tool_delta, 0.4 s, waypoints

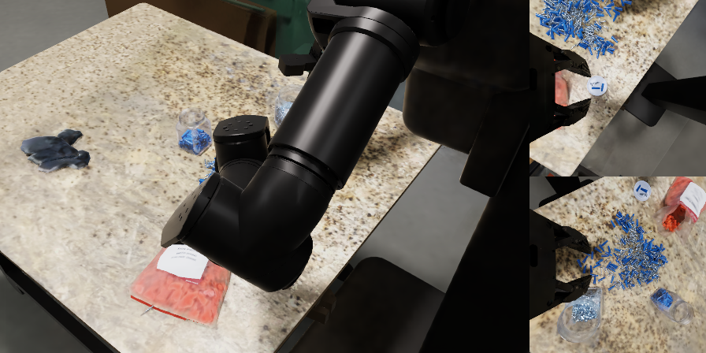R 106 817 966, -23 97 -8, -34 0 94, 56. L 17 820 626, 16 99 -1, -3 0 -100, 56. Camera 898, 0 71 71, 100 0 0

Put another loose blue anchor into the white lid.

R500500500500500500501 L501499494500499500501
